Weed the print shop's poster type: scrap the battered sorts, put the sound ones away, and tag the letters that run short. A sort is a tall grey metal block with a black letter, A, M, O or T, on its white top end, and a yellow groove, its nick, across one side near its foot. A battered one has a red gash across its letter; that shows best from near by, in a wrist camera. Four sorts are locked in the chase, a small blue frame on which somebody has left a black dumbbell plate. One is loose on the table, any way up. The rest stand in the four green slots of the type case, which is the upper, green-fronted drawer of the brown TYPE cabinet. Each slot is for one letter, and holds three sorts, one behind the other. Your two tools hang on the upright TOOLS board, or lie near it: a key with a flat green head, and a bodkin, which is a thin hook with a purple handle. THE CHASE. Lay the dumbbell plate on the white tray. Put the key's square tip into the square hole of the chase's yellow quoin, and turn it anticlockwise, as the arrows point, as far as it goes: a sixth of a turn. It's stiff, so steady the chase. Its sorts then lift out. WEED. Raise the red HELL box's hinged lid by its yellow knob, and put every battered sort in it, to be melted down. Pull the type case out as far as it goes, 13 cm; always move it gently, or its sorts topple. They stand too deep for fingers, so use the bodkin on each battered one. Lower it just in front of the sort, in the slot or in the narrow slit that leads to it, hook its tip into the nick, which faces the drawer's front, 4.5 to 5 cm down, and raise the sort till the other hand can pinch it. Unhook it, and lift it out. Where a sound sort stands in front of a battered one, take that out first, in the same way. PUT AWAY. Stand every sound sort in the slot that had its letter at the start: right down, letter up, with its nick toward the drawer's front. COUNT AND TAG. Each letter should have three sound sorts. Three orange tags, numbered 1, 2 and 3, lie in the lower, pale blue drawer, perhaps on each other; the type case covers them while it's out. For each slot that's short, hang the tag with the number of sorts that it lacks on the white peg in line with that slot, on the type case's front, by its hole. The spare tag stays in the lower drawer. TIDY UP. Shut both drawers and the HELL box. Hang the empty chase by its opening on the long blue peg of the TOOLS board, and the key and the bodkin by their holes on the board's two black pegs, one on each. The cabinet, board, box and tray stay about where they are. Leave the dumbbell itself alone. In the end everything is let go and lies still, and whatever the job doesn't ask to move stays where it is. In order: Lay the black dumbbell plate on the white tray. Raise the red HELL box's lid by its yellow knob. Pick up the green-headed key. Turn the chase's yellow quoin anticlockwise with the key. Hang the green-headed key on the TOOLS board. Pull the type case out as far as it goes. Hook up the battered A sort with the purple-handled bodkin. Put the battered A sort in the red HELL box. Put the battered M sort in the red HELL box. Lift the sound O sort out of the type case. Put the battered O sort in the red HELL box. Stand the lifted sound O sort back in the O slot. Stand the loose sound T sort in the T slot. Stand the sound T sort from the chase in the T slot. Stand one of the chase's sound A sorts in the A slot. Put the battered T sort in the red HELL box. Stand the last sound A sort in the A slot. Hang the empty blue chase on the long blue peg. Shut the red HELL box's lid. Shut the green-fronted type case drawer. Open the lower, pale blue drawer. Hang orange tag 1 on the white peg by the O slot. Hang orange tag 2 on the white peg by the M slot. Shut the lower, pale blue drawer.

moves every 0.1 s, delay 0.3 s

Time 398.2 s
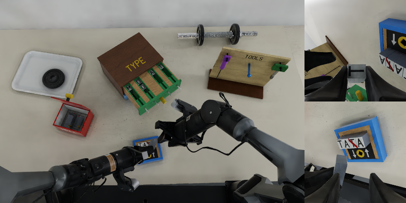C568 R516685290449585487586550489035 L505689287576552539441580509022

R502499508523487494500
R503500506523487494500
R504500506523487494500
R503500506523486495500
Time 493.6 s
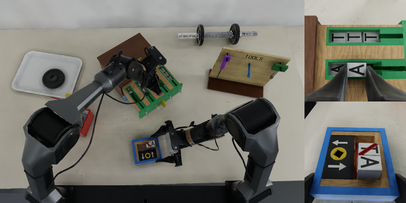C568 R509714291420558482478500598088 L510688351539588528558500419022

R507511500501500495490 L501496501
R507511500501500495490 L501496501
R507511500501499495490 L501497501
R508511500501500495490 L501497501
R508511500501500495490 L501497501
R507511500501499495490 L501497500
R507511500501499495490 L500498500
R507511500501500495490
R507511500501500496490
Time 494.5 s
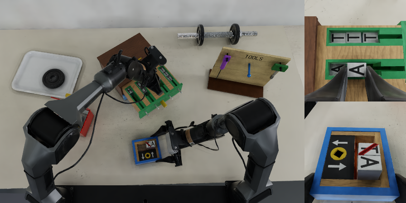C568 R509714291420558482478500598088 L510688351539587528558500419022

R507511500501499495490
R507511500501499495490
R507511499501499495490
R507511500501500495490
R507511500501500495490 L498502502
R508511500501499495490 L497503505500499500490
R508511500501500495490 L497503504
R507511500501500495490 L498503503
R507511499501499495490 L498503504
R507511500501499495490 L498503504
R507511500501500495490 L498503504
R507511500501500495490 L498503503
R507511500501499495490 L498503503
R508511500501500495490 L498502503
R508511500501500496490 L499502503
R507511500501499495490 L499502502
R507511499501499495490
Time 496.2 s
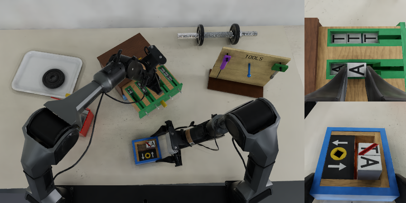C568 R509714291420558482478500598088 L510687351539587529559500419022

R507511499501500495490
R507511500501500495490
R507511500501499495490
R508511500501500496490 L500501500500500500514
R508511500501500496490 L500500500501500500509
R507511500501499495490
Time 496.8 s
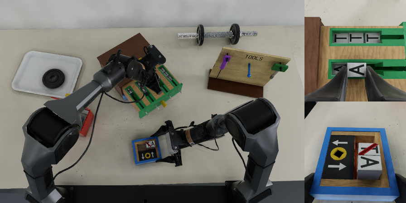C568 R509714291420558482478500598088 L510688351539587529559500419022

R507511499501499495490 L503499498
R507511499501499495490 L504499498
R507511500501499495490 L504498499
R507511500501500495490 L503498499
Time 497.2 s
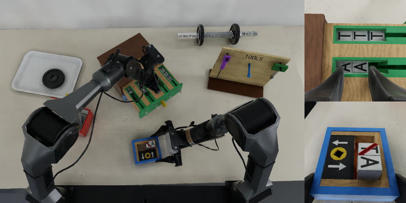C568 R509714291420558482479500598088 L508688352539588529560500420031

R507511500501500495490 L503498499
R507511500501499495490 L502498499
R508511500501500495490 L501498499
R507511500501500495490 L496489496
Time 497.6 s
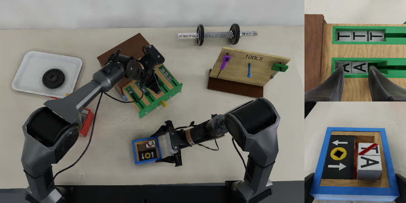C568 R509714291420558482479500598088 L509688352539587529559501419031

R507511500501499495490 L491480494
R507511500501499495490 L484476483500500501500
R508511500501500495490 L479478473500500503500
R507511500501500495490 L482487478500500503500
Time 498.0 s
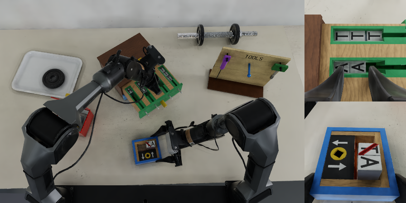C568 R509714291420558482479500598088 L508685350539587530559501419031

R507511500501499495490 L481494475500500504500
R507511500501499495490 L479498470501500504500
R507511500501500495490 L476498466502499504500
R507511500501500495490 L476497466504500503500
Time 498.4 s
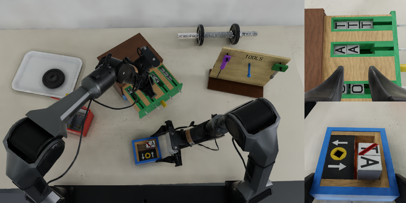C568 R509714291420558482479500598088 L503680344537588531558504419031

R508511500501500495490 L477495467506500502500
R508511500501500495490 L477496467506501502500
R507511500501500495490 L479498466508503500500
R507511500501499495490 L481501465509505499500
